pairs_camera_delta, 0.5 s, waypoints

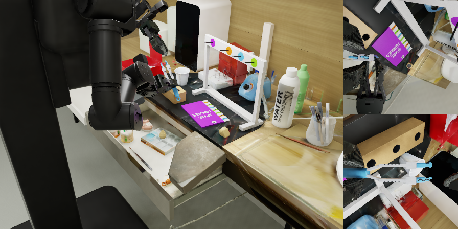R 6 -121 1429, 48 -1 87, 79 -41 -45, 18. L -38 -272 1457, 45 86 -23, -48 2 -88, 28. Camera 737, -1 -85 -52

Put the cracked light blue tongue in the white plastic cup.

R: position x=+2 y=-1 z=+0 rotation rx=+0.0 ry=+0.2 rz=-0.1 grip=-18 | L: position x=+11 y=+36 z=-6 rotation rx=-0.2 ry=-0.1 rz=-0.1 grip=-15
